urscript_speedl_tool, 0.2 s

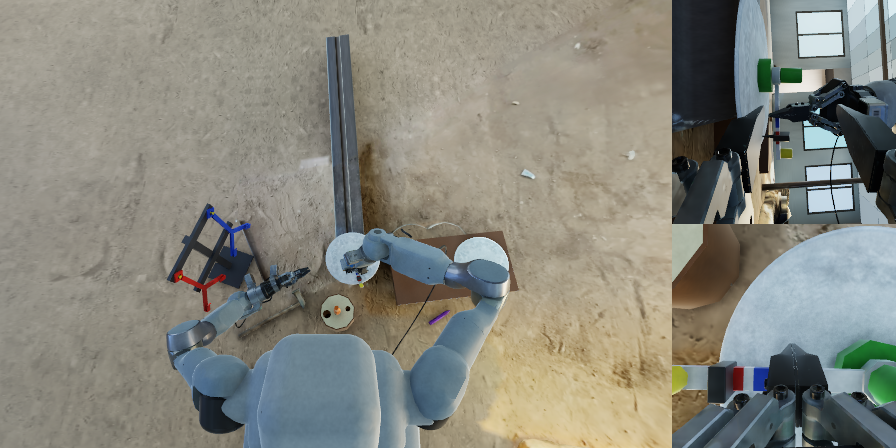R 52 1349 319, -24 97 -6, -32 -2 95, 0. L -130 1334 316, 90 -8 43, -7 -100 -4, 46. Camera 1516, -1 93 36, 100 1 0

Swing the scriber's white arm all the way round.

speedl(in_tool([-0.100, -0.007, -0.038, 0.00, 0.00, 0.00]), a=5) # right
rq_move(255) # right
speedl(in_tool([0.000, 0.000, 0.000, 0.00, 0.00, 0.00]), a=5) # left
rq_move(137) # left
